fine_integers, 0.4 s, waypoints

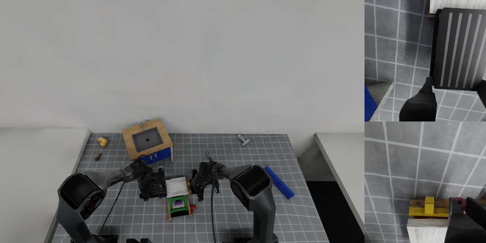R 243 -76 39, -5 26 -96, -99 -16 1, 16. L 235 140 68, -1 7 -100, -99 -15 0, 62. Camera -78 -27 965, 63 1 -78, 1 -100 0
24302,-7641,3877,-22516,19123,3159,1615,23534,14005,6800,-23472,20214,832,6174

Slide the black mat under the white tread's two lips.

24297,-7636,3874,-22522,19116,3163,0,23877,13297,7048,-23628,20205,666,2067
